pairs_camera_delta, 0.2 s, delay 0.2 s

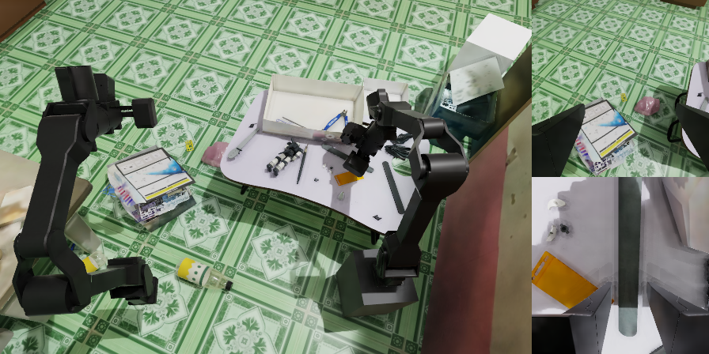R 282 -54 1005, -13 41 90, 56 -72 40, 32. L -331 -157 763, -2 -35 94, 100 -5 0, 86. Camera 873, -1 -49 -87

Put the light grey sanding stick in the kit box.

R: position x=+1 y=+5 z=+8 rotation rx=-0.1 ry=+0.2 rz=-0.1 grip=+1 | L: position x=+0 y=+0 z=+0 rotation rx=+0.0 ry=+0.0 rz=-0.1 grip=+1
